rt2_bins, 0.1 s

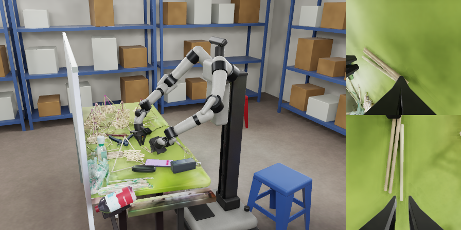R 509 11 29, -7 20 -98, 94 33 0, 15. L 466 107 13, 24 -63 -74, -26 69 -67, 0. Camera 918 1697 849, -32 -88 -34, -94 34 0

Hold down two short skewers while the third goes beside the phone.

0 129 128 126 128 128 128 209 128 128 128 128 128 128 255
